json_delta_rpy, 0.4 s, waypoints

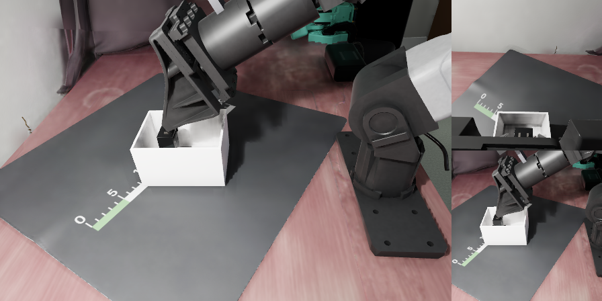R 246 -39 85, 87 -2 -49, -1 -100 2, 39. Camera 146 292 294, 10 -77 -62, -99 -7 -7

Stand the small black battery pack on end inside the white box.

{"arm": {"position": {"x": -19.1, "y": 1.9, "z": 41.8}, "rotation": {"roll": 0.9, "pitch": 2.0, "yaw": 0.3}, "grip": 0.53}}
